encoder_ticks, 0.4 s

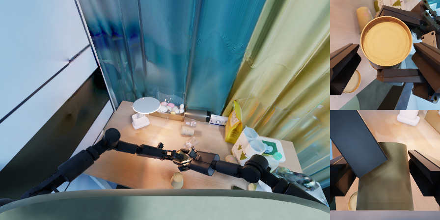R joints -80 63 45 -96 44 32 -22, 471 -73 193, 48 65 -60, 81 -59 0, 58. L joints -106 -100 124 -60 -67 53 12, 461 -70 193, 1 -90 -43, -29 -41 86, 65. Torso joints 333. Base. Camera 119 1 935, 66 -1 -75, 0 -100 1
1140,2760,2562,958,2548,2415,1799,58,841,909,3464,1362,1284,2650,2179,65,333,0,0,2048

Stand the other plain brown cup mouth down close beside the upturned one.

1140,2760,2562,958,2548,2415,1799,57,835,904,3464,1378,1281,2644,2189,56,333,0,0,2048
